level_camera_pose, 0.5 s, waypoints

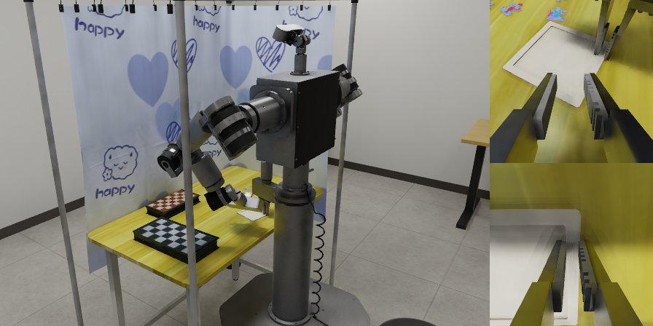R 97 887 1768, 0 100 -1, 66 -1 -75, 9. L 27 840 1708, 27 61 74, 94 0 -34, 20. Camera 901, 0 34 94, 100 0 0
R524722692500600499566499425009 L507710677527561574594500466020

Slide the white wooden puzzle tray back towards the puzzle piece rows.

R523721693500600499566499425006
